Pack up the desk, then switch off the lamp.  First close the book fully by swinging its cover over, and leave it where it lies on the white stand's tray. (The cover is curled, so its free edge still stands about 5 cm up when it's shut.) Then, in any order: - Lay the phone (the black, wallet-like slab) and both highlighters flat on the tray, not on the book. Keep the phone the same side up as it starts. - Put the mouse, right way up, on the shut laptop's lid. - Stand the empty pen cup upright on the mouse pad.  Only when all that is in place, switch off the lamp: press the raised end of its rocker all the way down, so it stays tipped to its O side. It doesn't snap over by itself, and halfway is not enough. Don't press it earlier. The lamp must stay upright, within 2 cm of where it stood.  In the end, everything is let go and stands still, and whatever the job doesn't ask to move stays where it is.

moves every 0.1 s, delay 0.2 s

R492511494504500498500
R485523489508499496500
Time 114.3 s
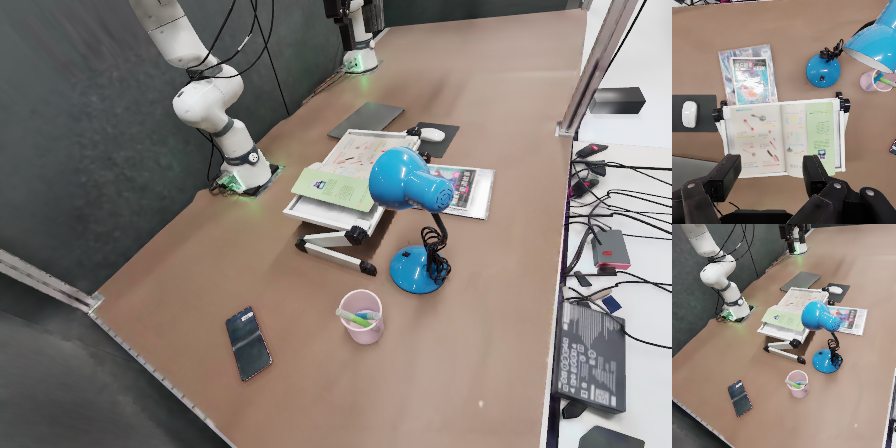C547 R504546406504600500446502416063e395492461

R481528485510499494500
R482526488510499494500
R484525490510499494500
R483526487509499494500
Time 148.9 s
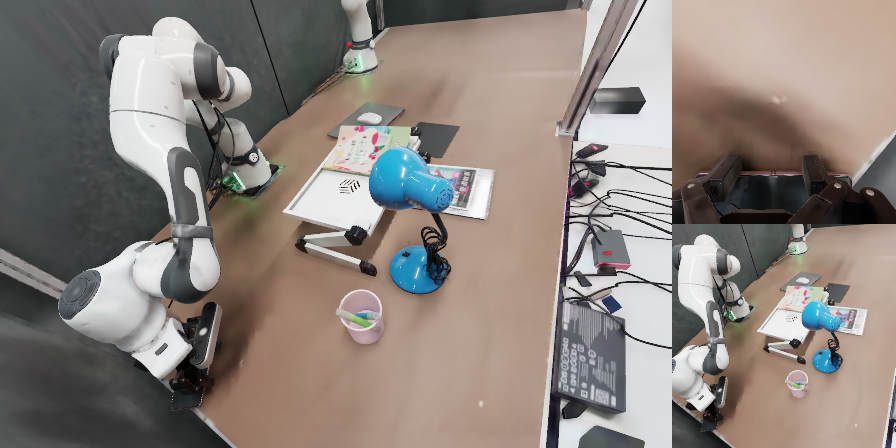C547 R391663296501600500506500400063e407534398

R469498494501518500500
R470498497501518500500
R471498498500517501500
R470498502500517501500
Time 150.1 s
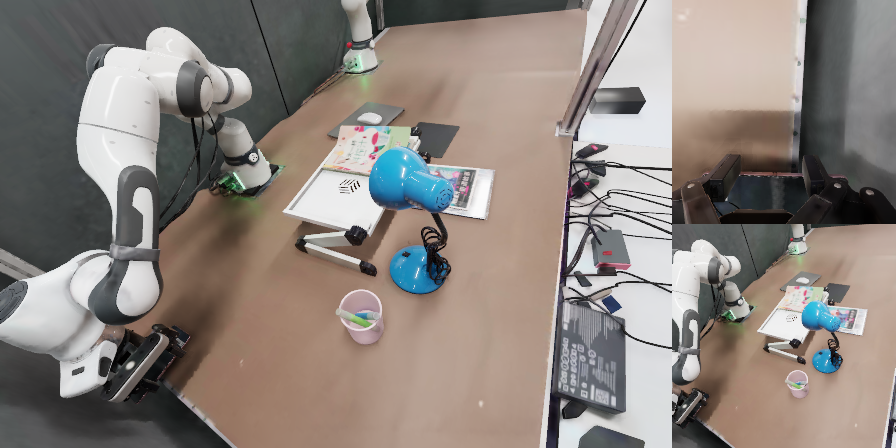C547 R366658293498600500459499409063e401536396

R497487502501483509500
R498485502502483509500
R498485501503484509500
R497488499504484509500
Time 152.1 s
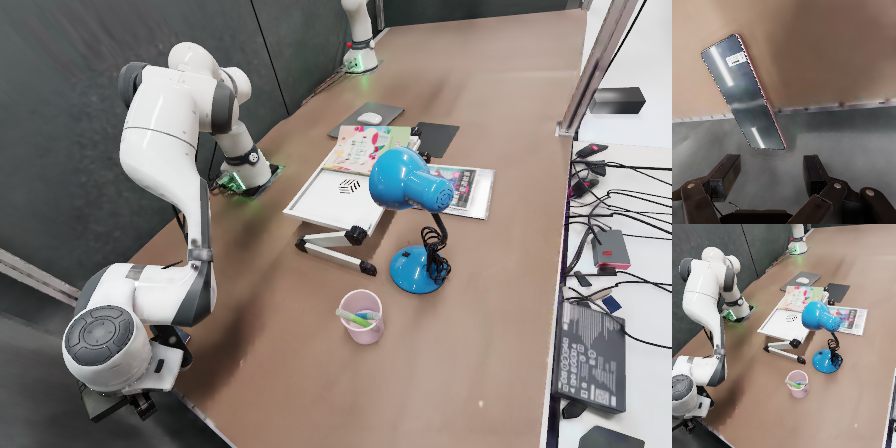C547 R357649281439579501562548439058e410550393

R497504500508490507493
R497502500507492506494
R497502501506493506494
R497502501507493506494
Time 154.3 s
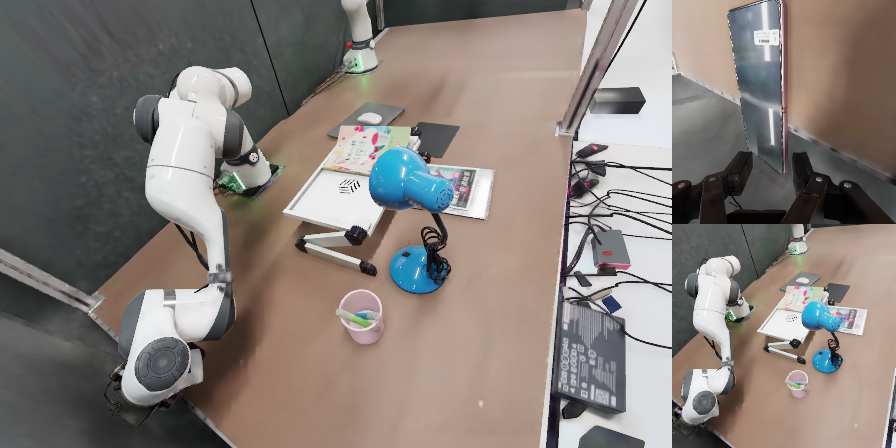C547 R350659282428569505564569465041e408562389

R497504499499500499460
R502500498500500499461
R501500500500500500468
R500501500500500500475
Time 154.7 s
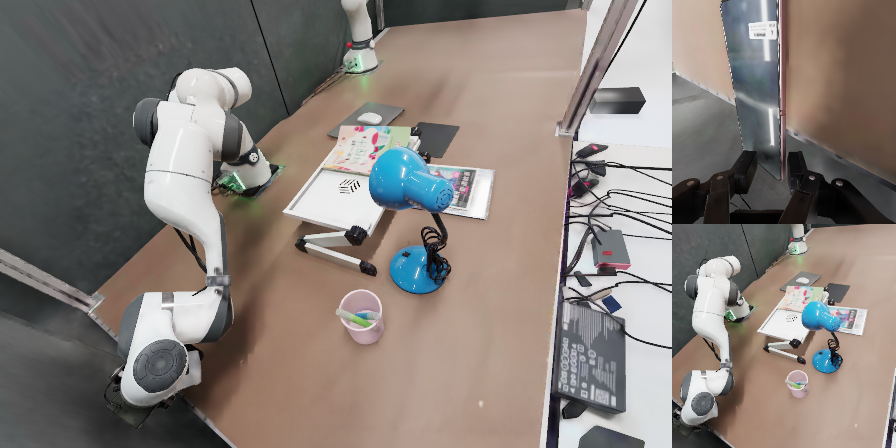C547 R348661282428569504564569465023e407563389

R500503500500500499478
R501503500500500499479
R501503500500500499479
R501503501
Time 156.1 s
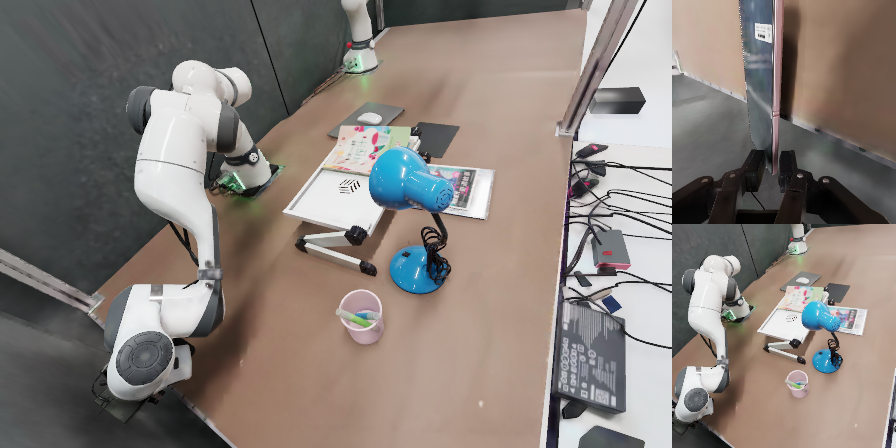C547 R345655284429570505564568464013e407556390

R494482511500499501488
R506477524500499501489
R517472535500500501490
R520470535500500501491
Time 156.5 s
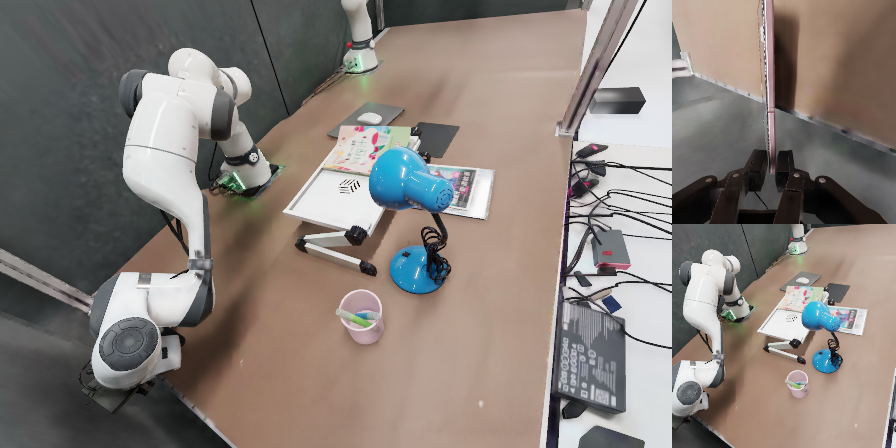C547 R344648291429570504564568464009e410545395

R514471527500500501492
R507476519
R508476521
R506483513
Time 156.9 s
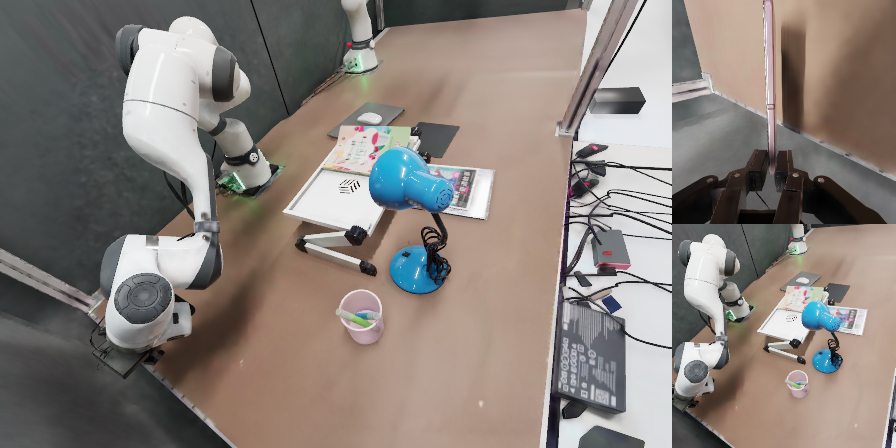C547 R350638302429570505564568464008e415532403

R501491505
R495498498
R496497497
R499495497
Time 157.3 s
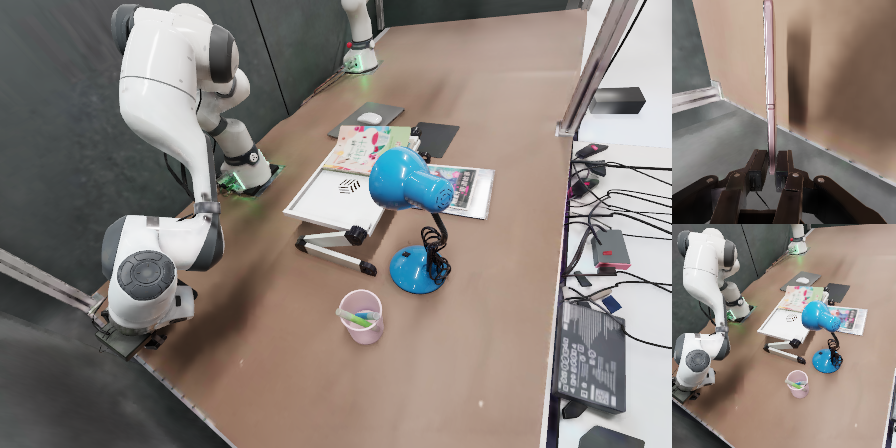C547 R352636305429570505564568464008e416528406

R499496498
R499497499
hold
hold
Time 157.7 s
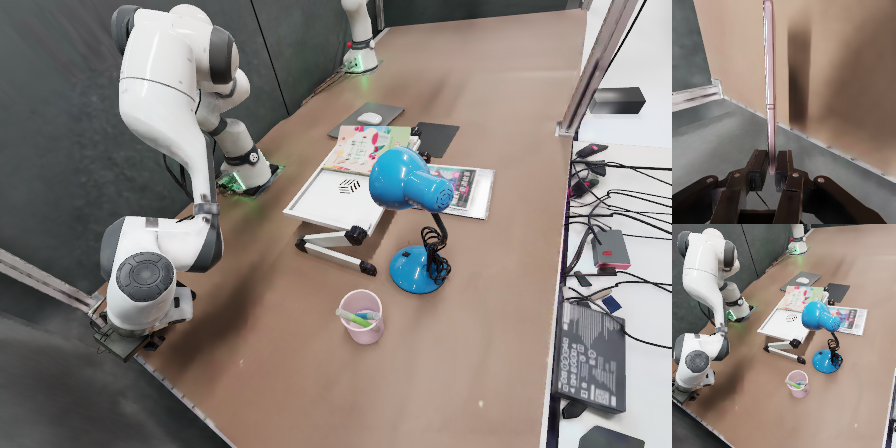C547 R352635304429570504564568464008e416528406

hold
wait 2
R512496509500504498492
R524493518499508496492
R531491521498509494492
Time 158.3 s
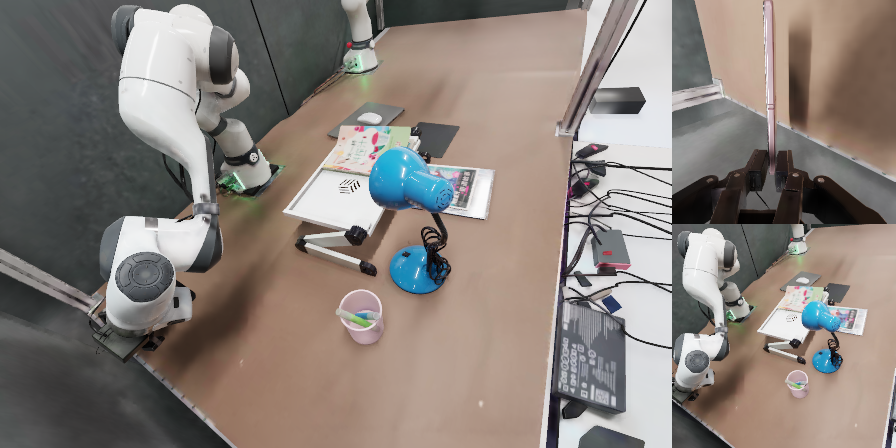C547 R352635305429570505564568463008e416527407

R528491521498509495492
R525494522499510495492
R528493521499510495492
R530492521499511495492
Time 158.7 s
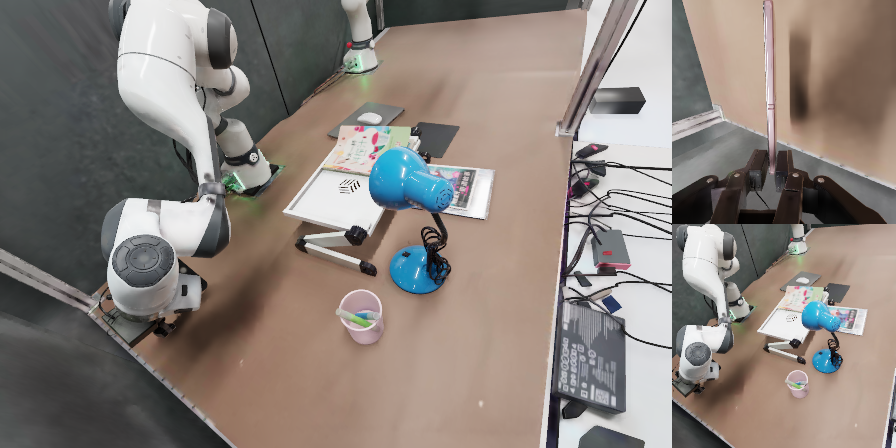C547 R365630315436575514562562452008e416521412

R529492522499511495492
R527493521499510496492
R529492521499510496492
R529492523500511496492
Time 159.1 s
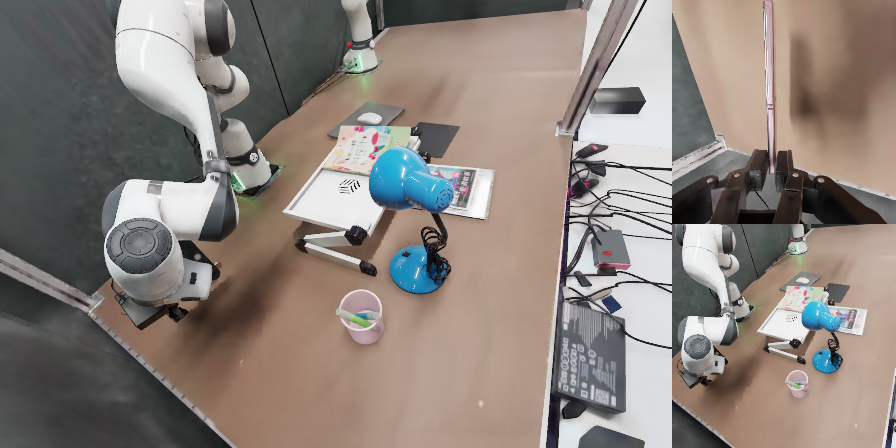C547 R377627323443579522557557441008e416517415

R528492521500511496492
R528492520500511497492
R530492521501511497492
R529492521501511497492
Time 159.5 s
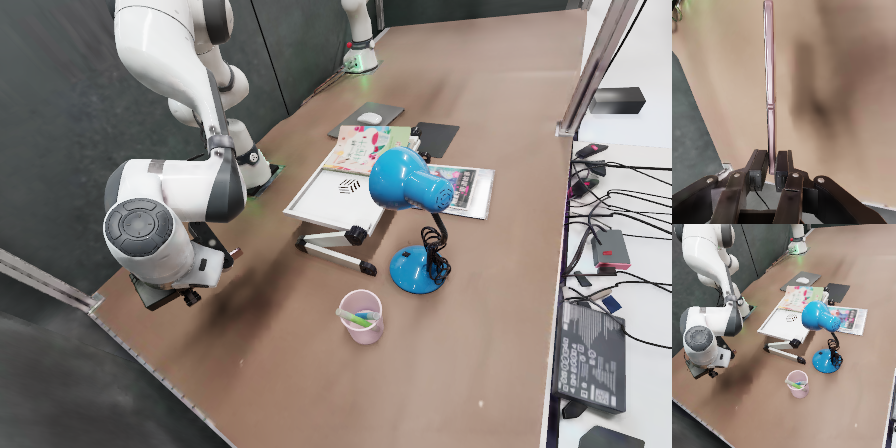C547 R388623332451582531550555433008e416514419

R529491520501511497492
R529492521501511497492
R529492521501511498492
R529492521501511498492
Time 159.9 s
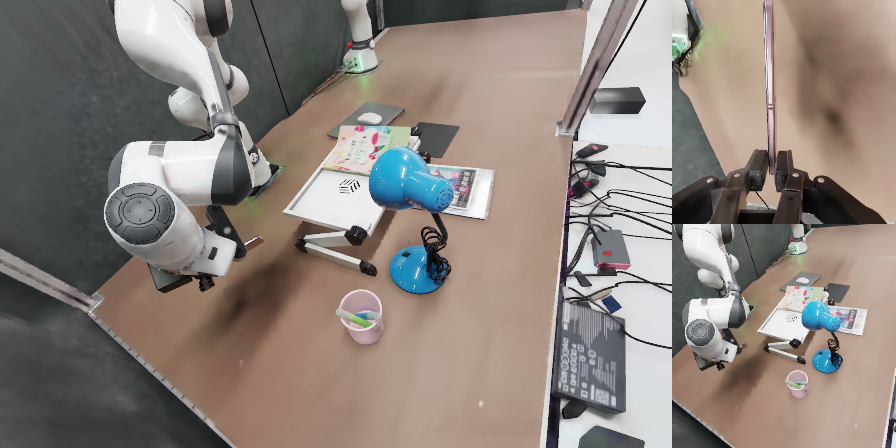C547 R398620339458583538542555427008e416513421

R529492521502511498492
R529492520502511498492
R529491520502511499492
R530491521503511499492
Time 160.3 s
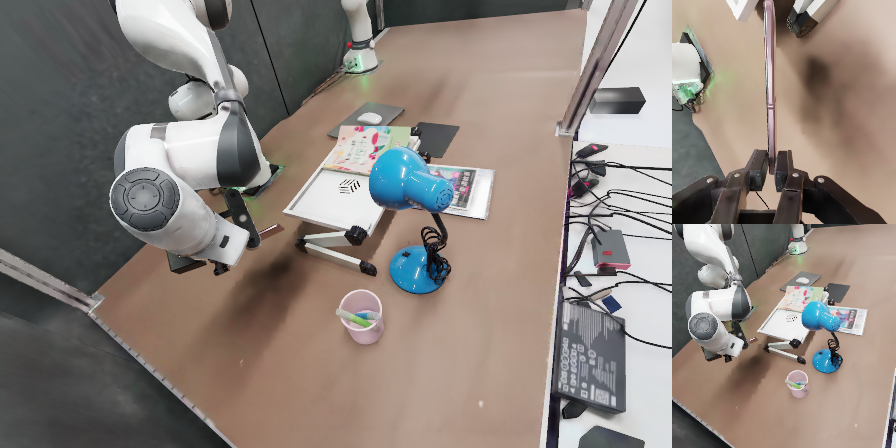C547 R409617348466582546531556423008e416511423

R529491521503511499492
R529492520503511499492
R529493521503511499492
R530492521503511500492
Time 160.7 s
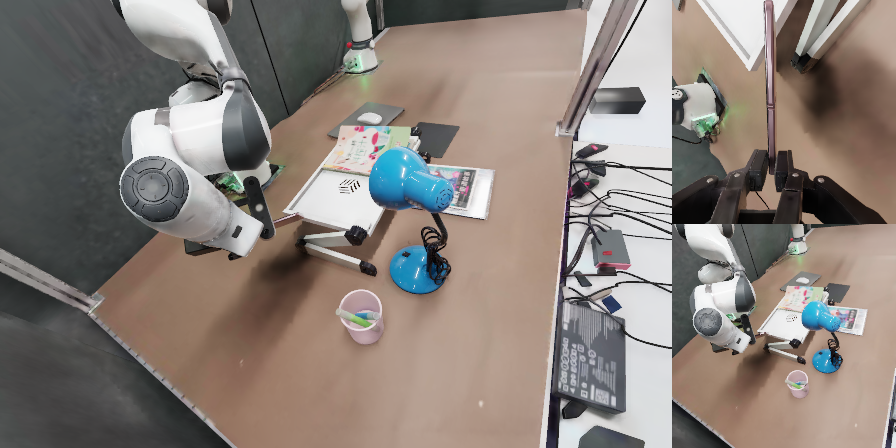C547 R422613357476580555517559421008e417510425

R530493520503511500492
R530493521504511500492
R529494521504511500492
R529495521505510501492
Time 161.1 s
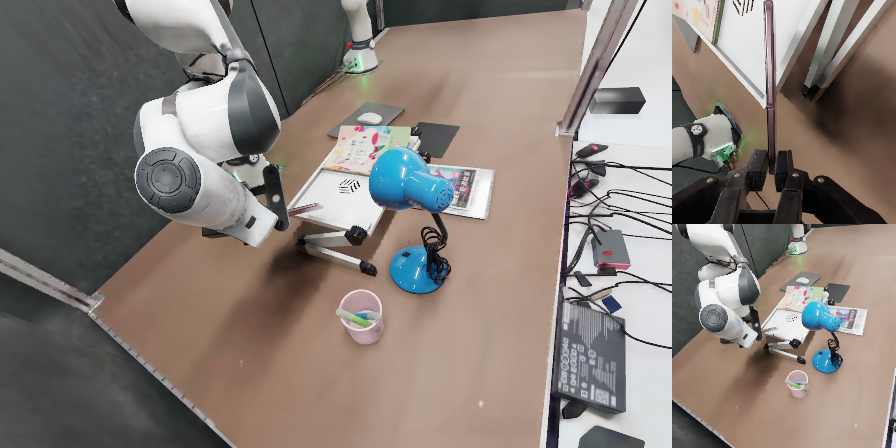C547 R432610365483577561506563422008e417509426

R531496522505510501492
R530496521505511501492
R530499520505511501492
R530500522506511501492
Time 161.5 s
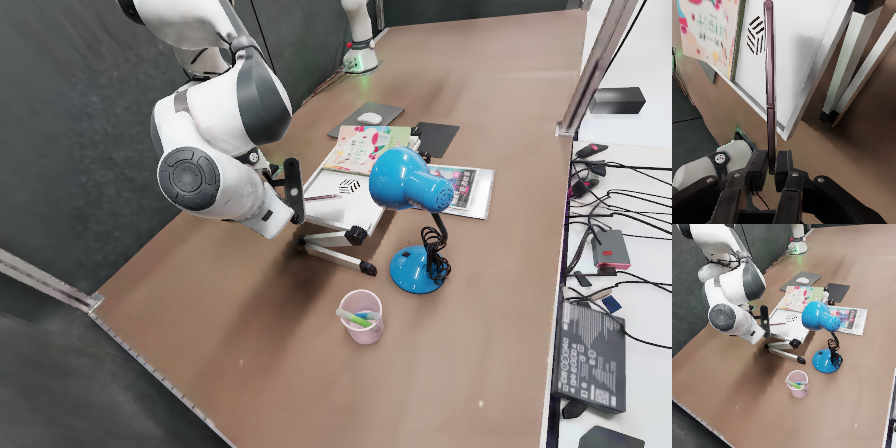C547 R444609373491573568494568427008e418509427

R530502521505510501492
R530504520505509501492
R530506520506510502492
R529508520506510502492
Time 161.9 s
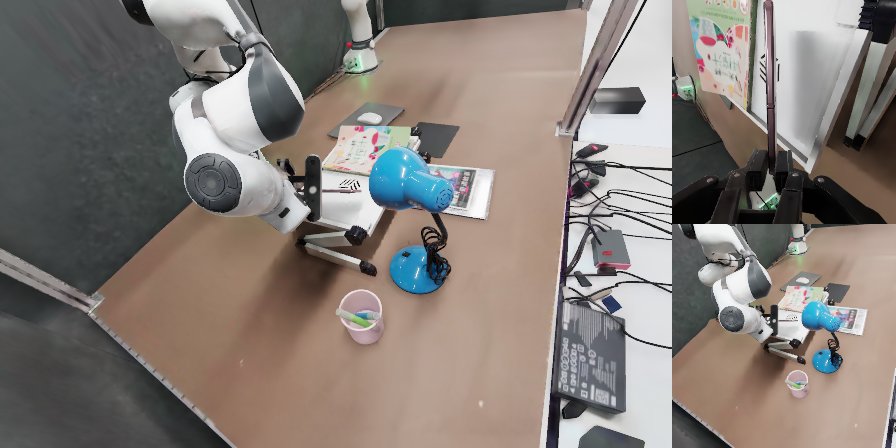C547 R456609382499567574482573434008e420510427

R525510517505508502492
R522511515505507501492
R516514510503505501492
R510516505502503500492
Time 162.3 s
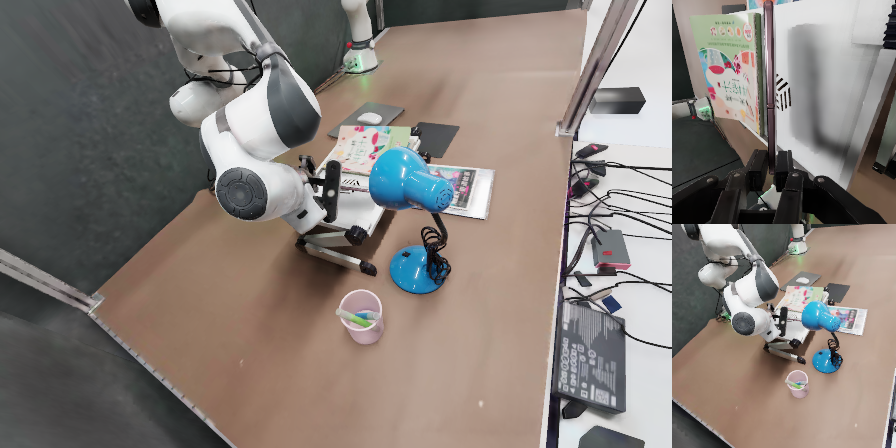C547 R466613390506561579472577443008e422512427

R505519502
R503522501
R501516500500501500520
R502507499500501500520
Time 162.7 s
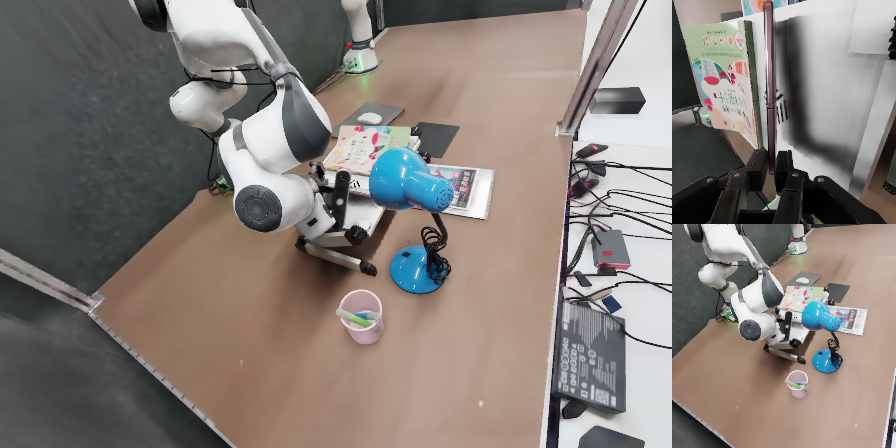C547 R468620391507560580471578444008e424514426

R502501499499501500519
R501500501500500500513
R501500500500500500506
hold
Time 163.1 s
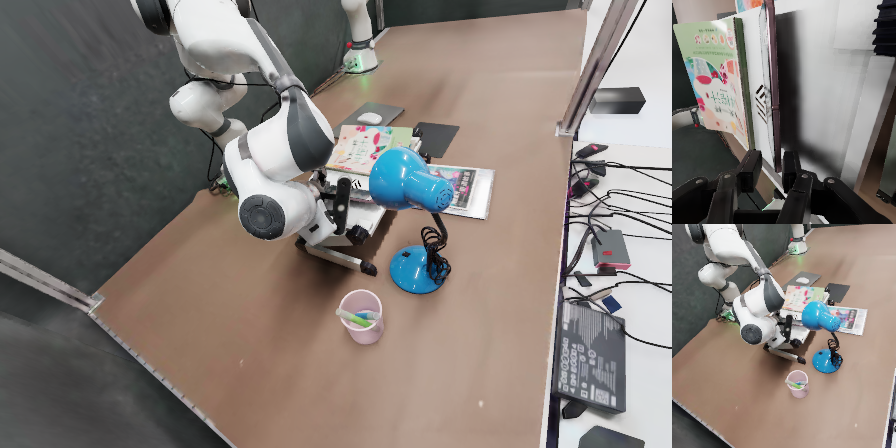C547 R468622390508560580471578444028e425515425

hold
hold
hold
hold
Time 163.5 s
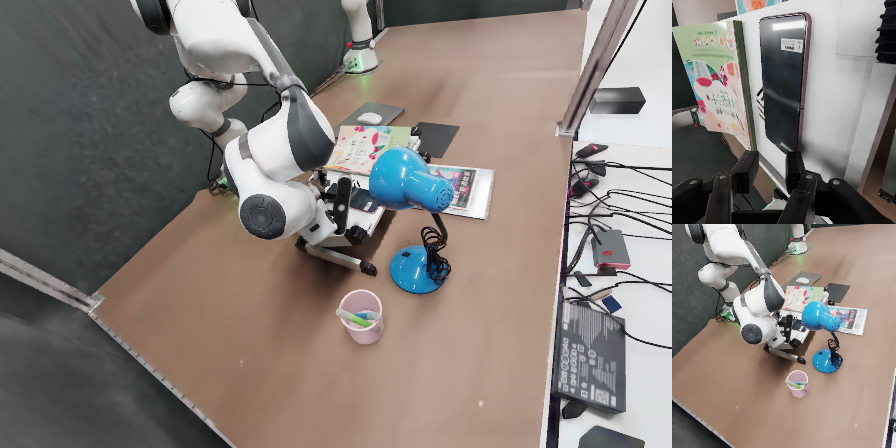C547 R468622390508560580471578444028e425514426

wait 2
R498505497493500504500
R497510494487500507500
R495505494488500506500
R493499493493500504500
R490492487497501502500
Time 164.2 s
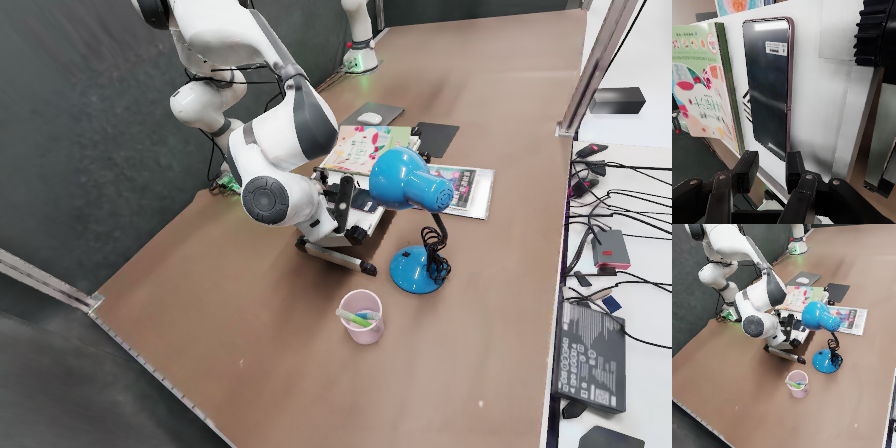C547 R468624389503570571466568435028e424512428

R493486488
R492470486
R489460482
R489460483
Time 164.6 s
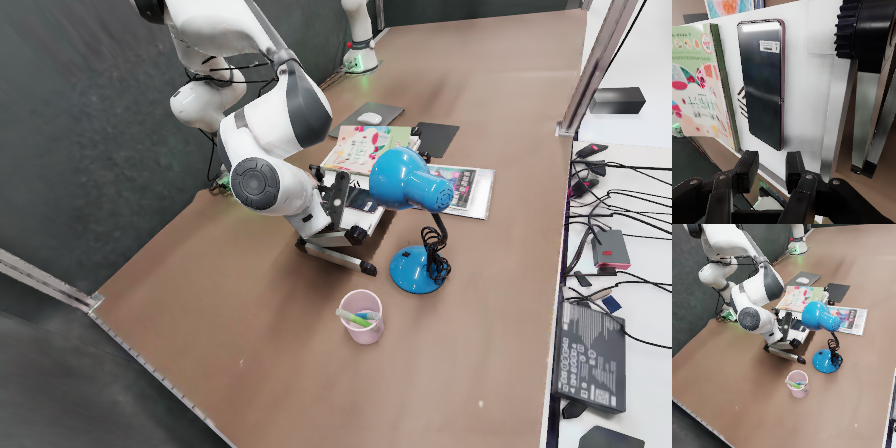C547 R464618383503572569464565433028e422510430

R492468488
R496487495
R499497499
R499502501
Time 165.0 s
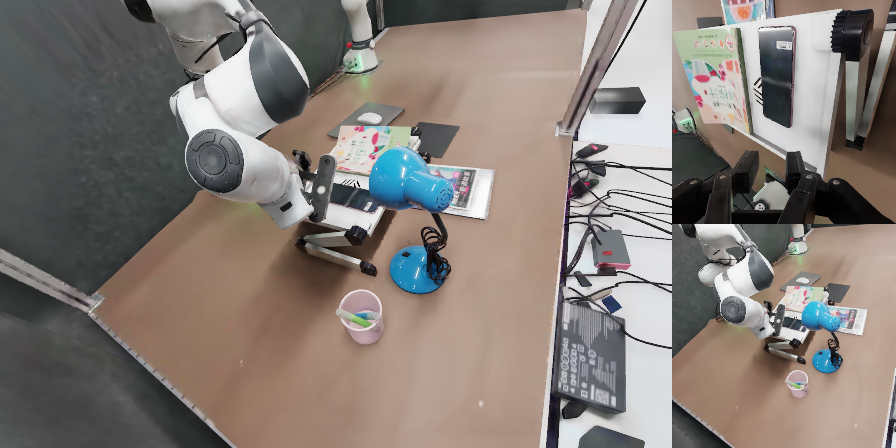C547 R461605378503572569464565433028e419509429

hold
hold
hold
R504504487495502501500
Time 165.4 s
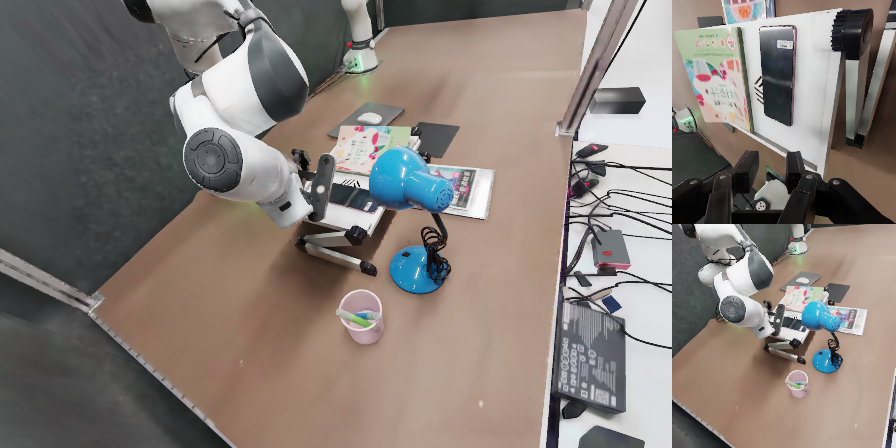C547 R461605377503573568464565433028e419509429

R509507474490504503500
R511509467488506504500
R511509469489506504500
R510510468489506503500
R511508469488506503500
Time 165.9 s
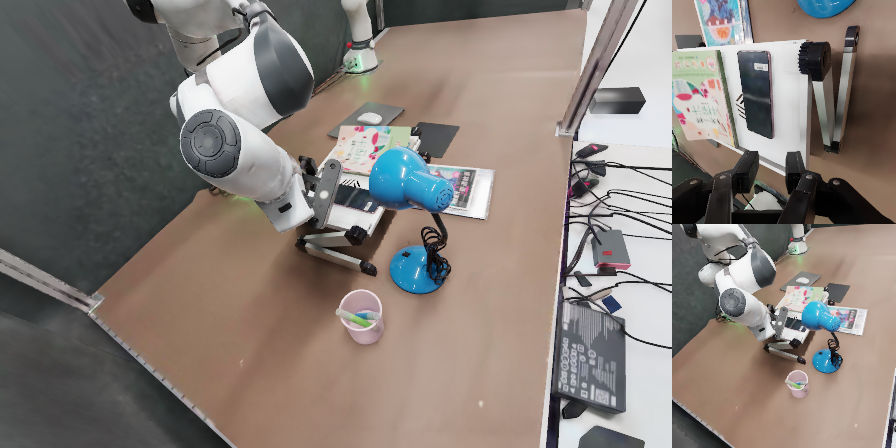C547 R465608366504582557456553427028e421509429

R512509469488507503500
R511509469488507502500
R510510468489507502500
R511510468488507502500
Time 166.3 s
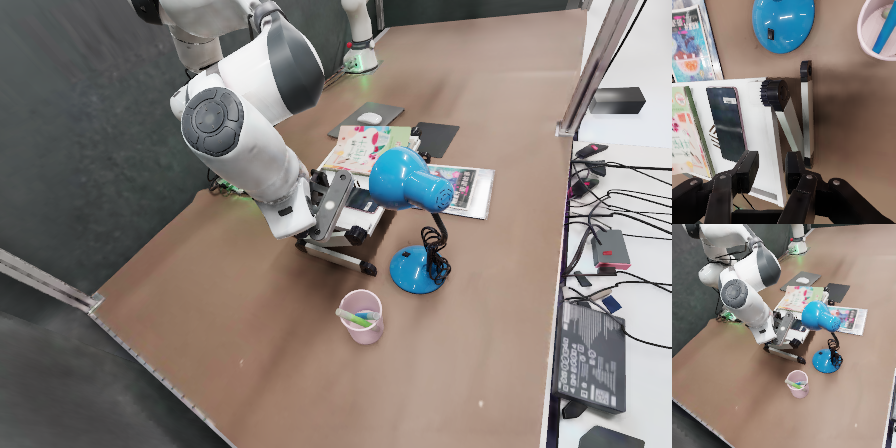C547 R470612353506591541447538424028e423511429

R513510470488507502500
R513510470488507501500
R511510470489508501500
R511511469489508500500
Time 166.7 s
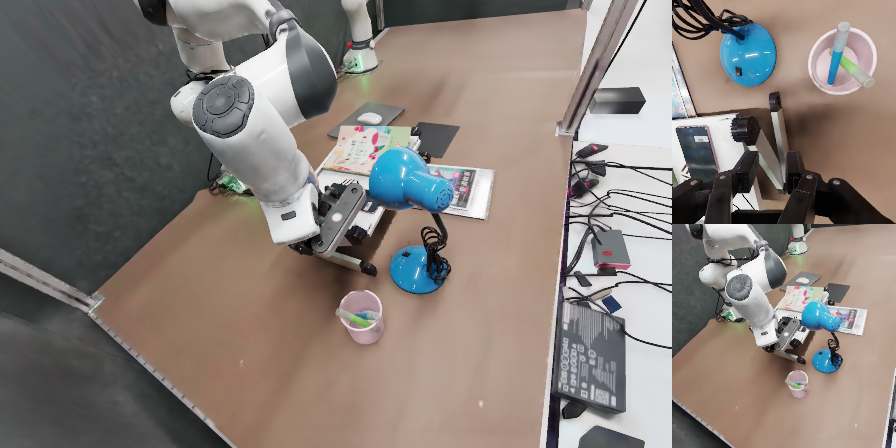C547 R476616338508597521438522425028e426513429

R514511470489508500500
R515511470489508500500
R509507482493504500500
R507506485494504499500
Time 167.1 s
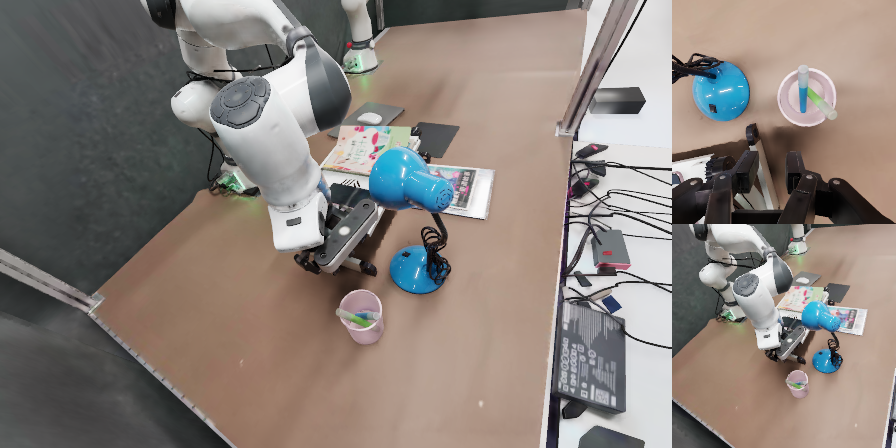C547 R481620327509599506430511429028e429515428

R507505484494505499500
R508507482493505499500
R506507490496503500500
R504503491497502499500
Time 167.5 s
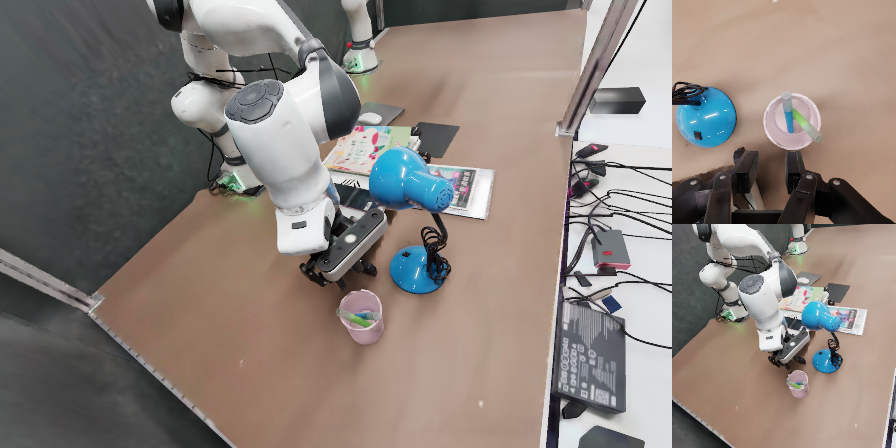C547 R484623320510599496426504432028e431517428

R503501491497502499500
R505503490497503499500
R504505492497503500500
R504503493498502500500
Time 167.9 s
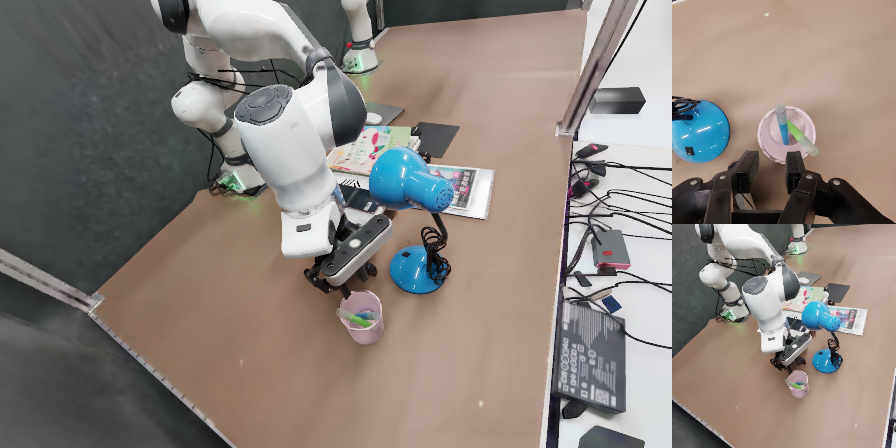C547 R486623316511599491424502435028e433519428

R503502494498502500500
R503503493498502499500
R503503494
R501502497
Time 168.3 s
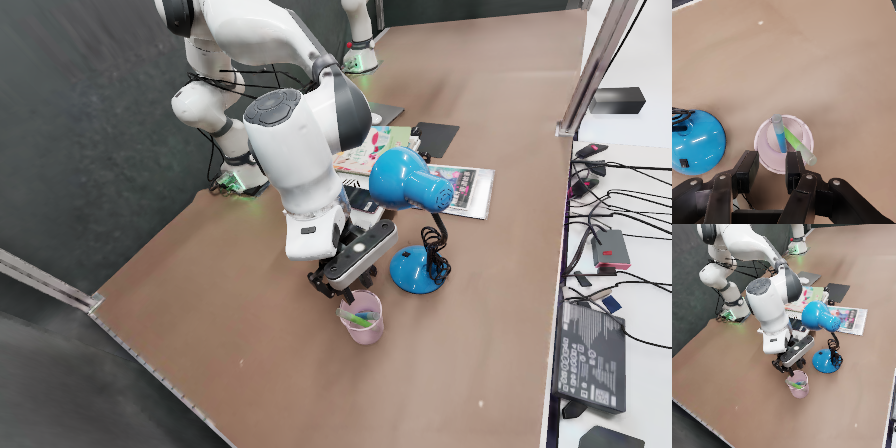C547 R487624313511599488423500436028e434520427

hold
hold
hold
hold
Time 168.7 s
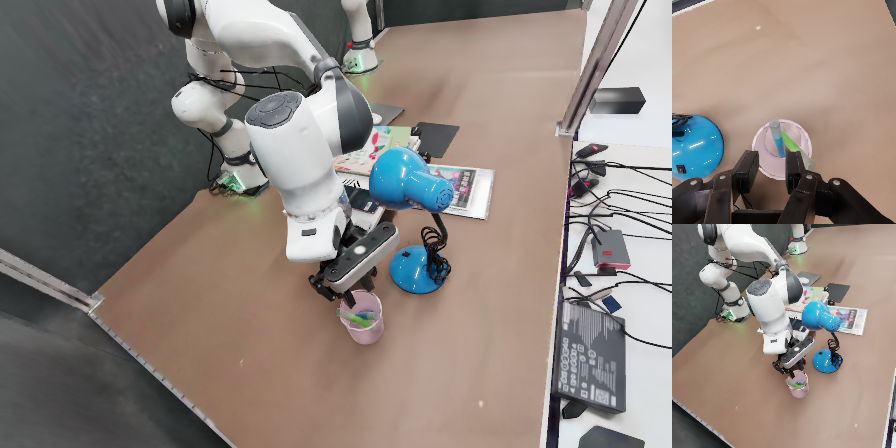C547 R487624313511599487423500436028e434521427

hold
R508506490499496500500
R515511481499492500500
R515516481500494500500
R509515488
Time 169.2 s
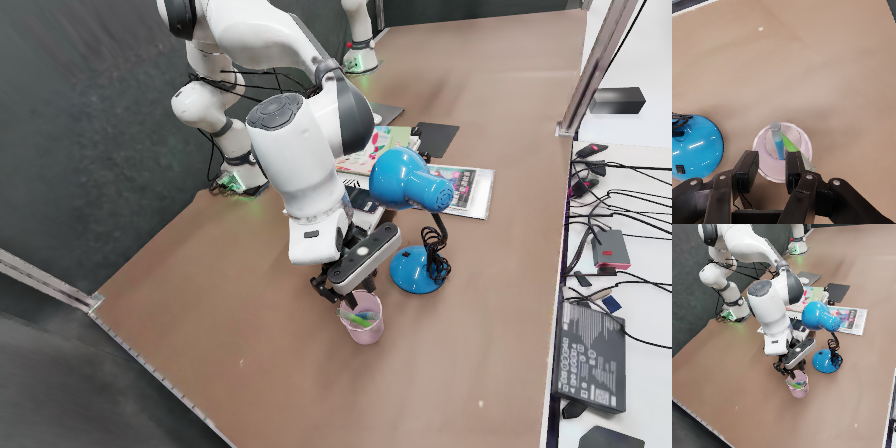C547 R490626310512598487427500432028e435523425

R505515495
R505520498
R502515497500499500472
R501505498499499500472
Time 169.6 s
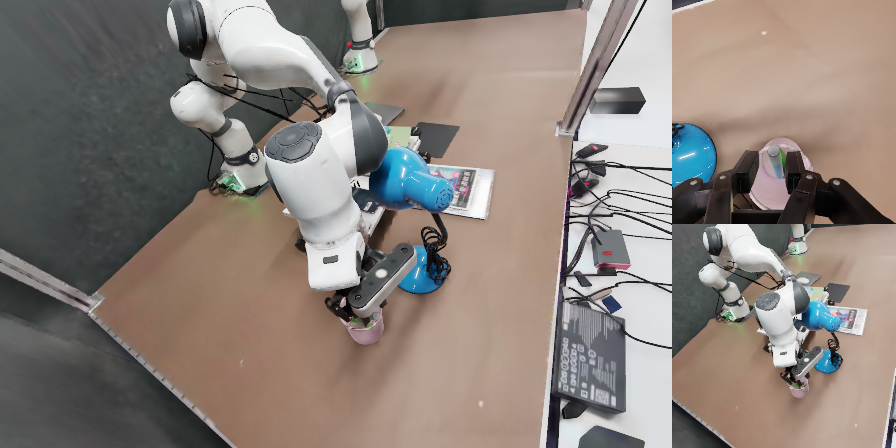C547 R492634307512599488428500431028e437530420

R501499500499500500474
R499500501500500500481
R499500501500500500485
R499500501500500500485
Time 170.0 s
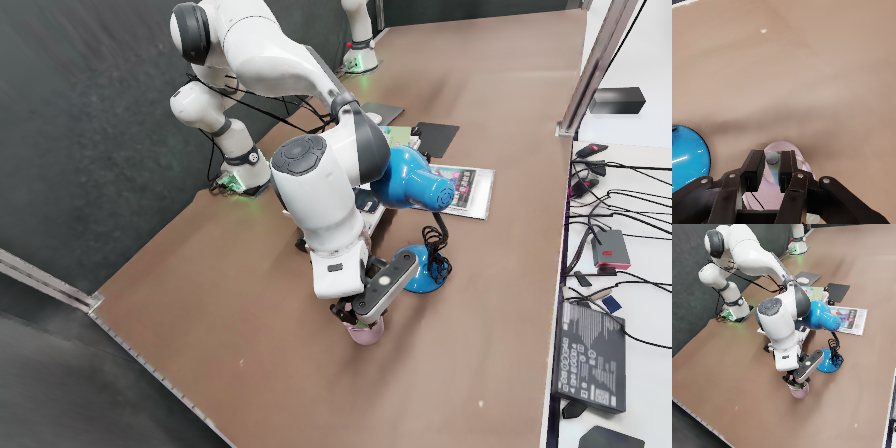C547 R493635306512598488428500430015e437532419

R500500501500500500485
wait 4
R500492500
R500485500
R500478500
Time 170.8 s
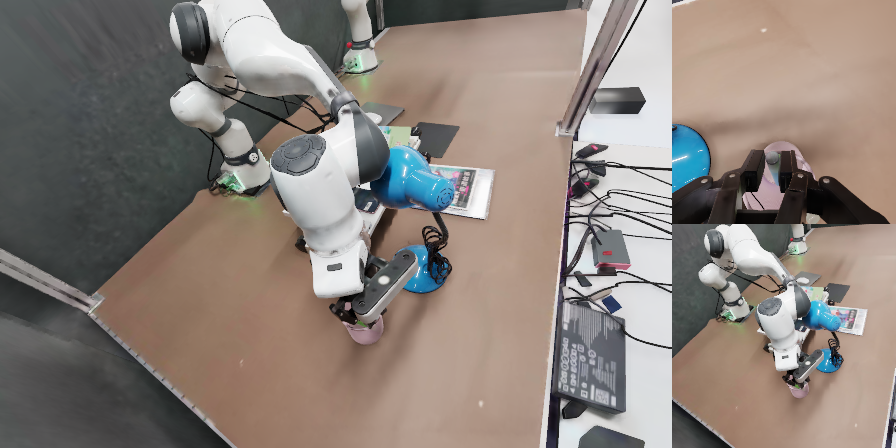C547 R493635306512598488428500430015e437531420

R499476500
R499466499
R499455500
R499448501
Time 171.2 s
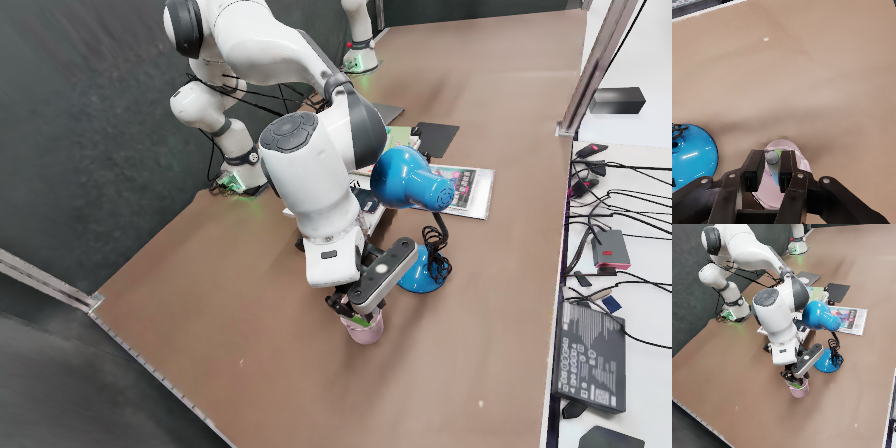C547 R493622306513598487429500430015e434526421

R499451501
R500469500
R500482499
R499495499
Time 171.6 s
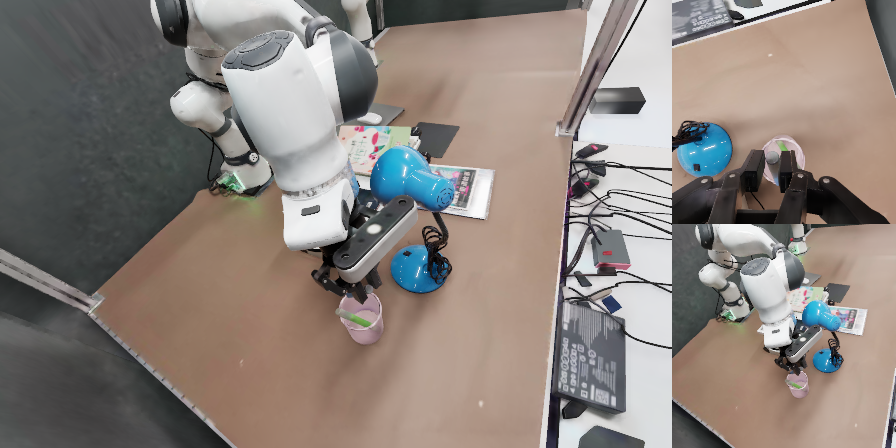C547 R493605307513598488429501430015e432522423

R499498498
R500499499
hold
R492499510503505499490
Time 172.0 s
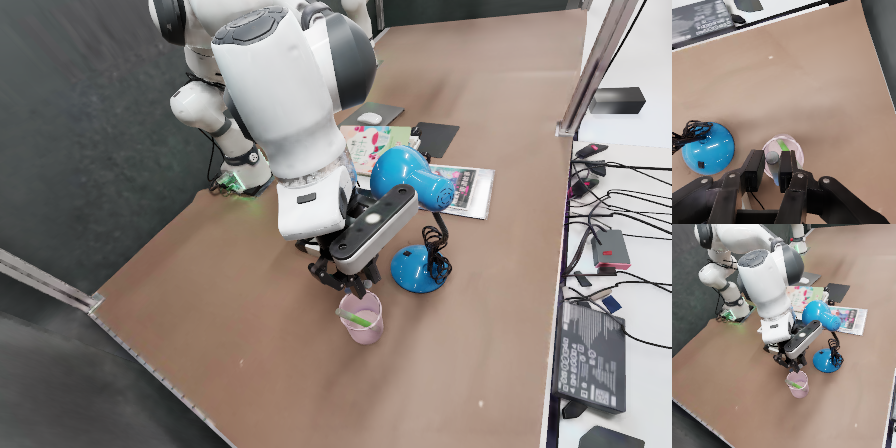C547 R493604306513598488428500430015e431521424

R483498522507510498490
R477496530508511497490
R478495530508511497490
R479499529508512498490
R479499528508512498490
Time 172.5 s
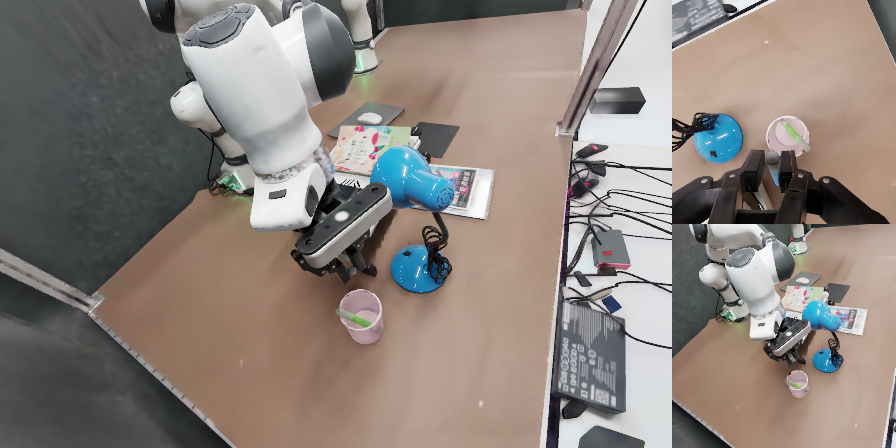C547 R485602316514599496419509443015e427514427

R479497528508512498490
R479496529509511498490
R479497529509511499490
R480498528508512499490
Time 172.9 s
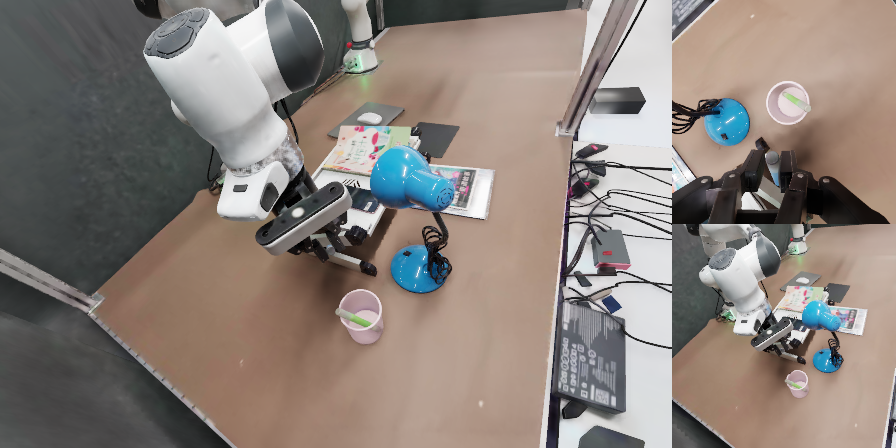C547 R475602328516598506410517460015e420507433

R480498529508512499490
R480499530509511500490
R480500530509511500490
R482501529509512500490
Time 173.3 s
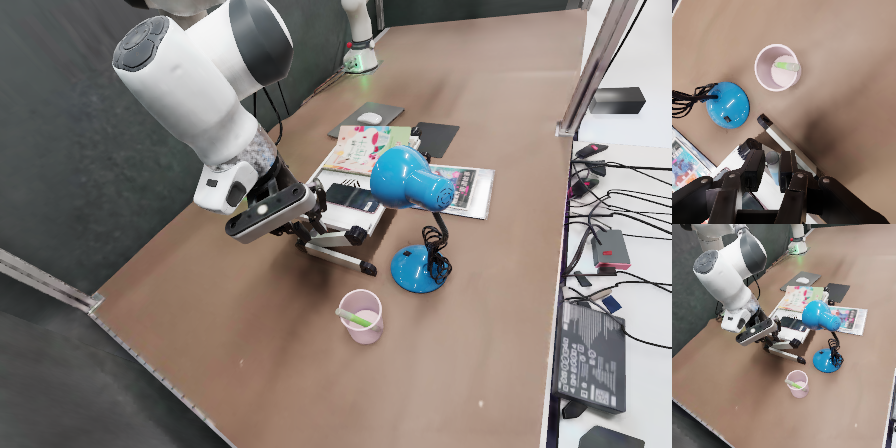C547 R466601341519597517404522481015e412501438

R482502531509512501490
R482502531509511501490
R485503531509511501490
R486505532509512501490
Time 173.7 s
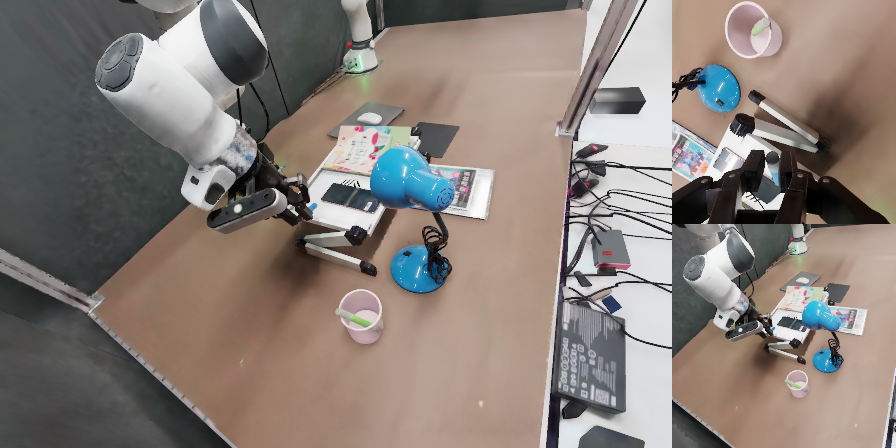C547 R459602354522594526402522501015e405497442

R487507532510512502490
R489508532510511503490
R491510531509511503490
R493510531509511503490
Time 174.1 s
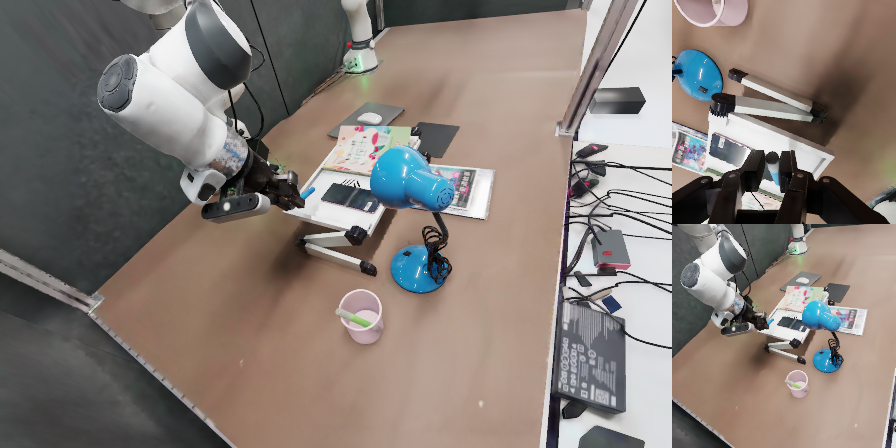C547 R454605366523591535403518519015e399495445

R493512532509510502490
R494513531509510503490
R496514531509510503490
R497514529508510503490
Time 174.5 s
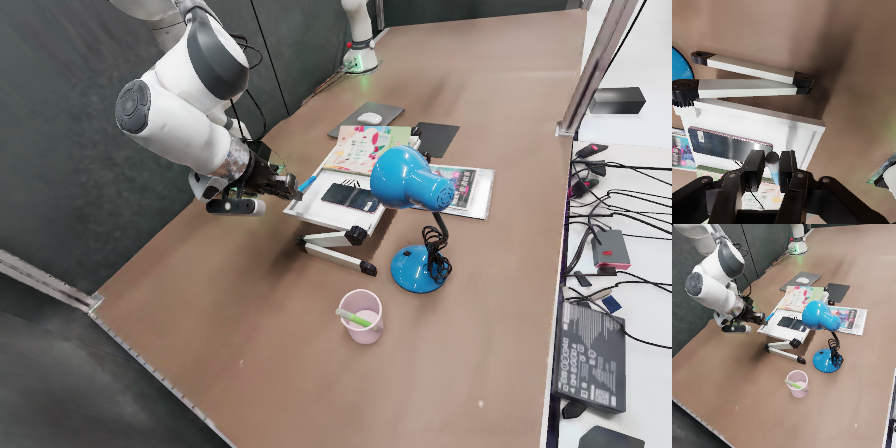C547 R450610379525587544407509535015e394494447

R497513524507509502490
R499509515504505501490
R500509507503503500490
R501511504502502500490
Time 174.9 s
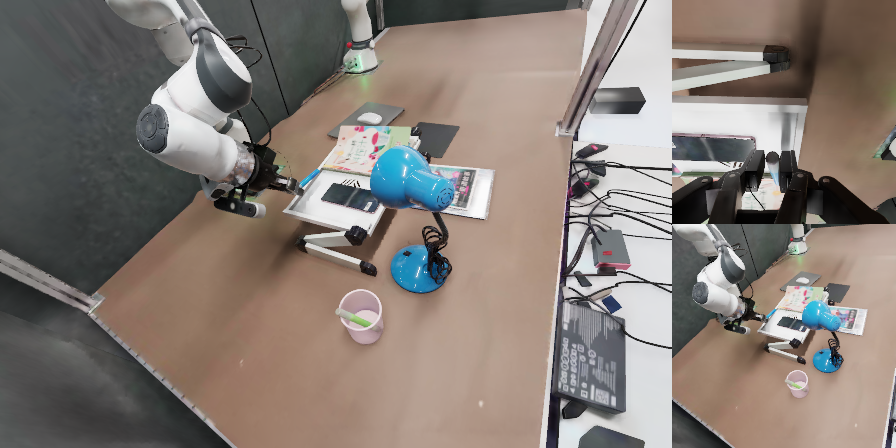C547 R449616389526583549411501546015e393493448

R500511504
R501510500
R502507499
R502509499
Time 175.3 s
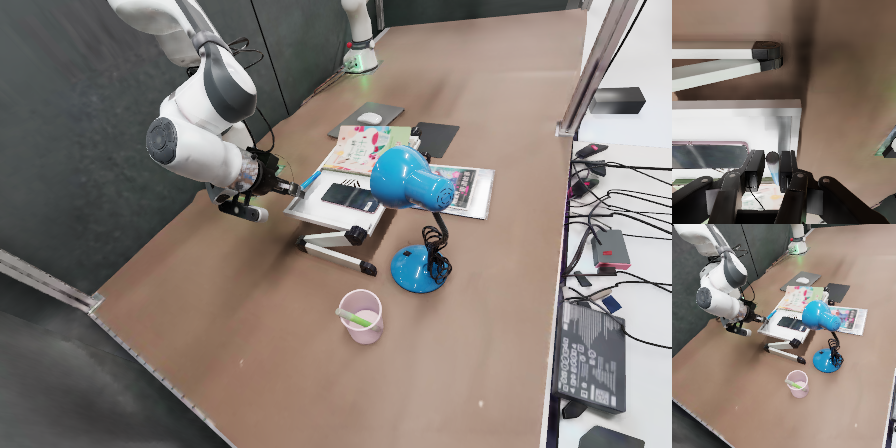C547 R448620391526582550412500547015e395494447

R501509499
R502507499
R501507499
R502508499
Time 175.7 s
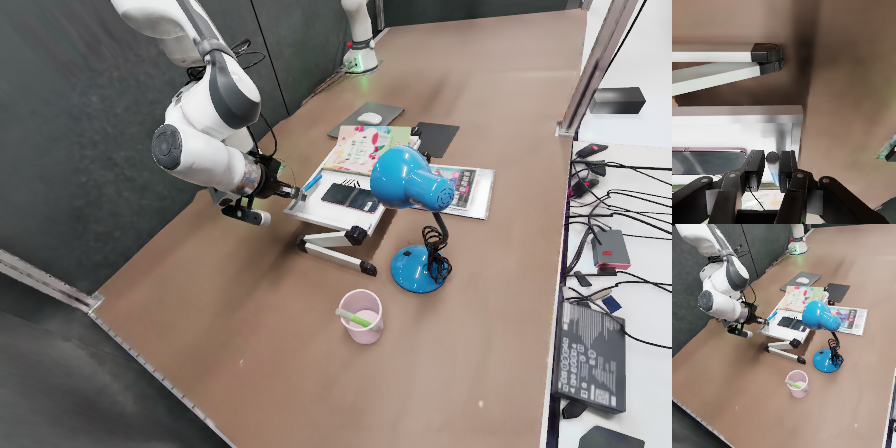C547 R448623391526582550412500547015e397494446

R502505499
R502502498500501500515
R501500498500501500515
R501500498500501499515
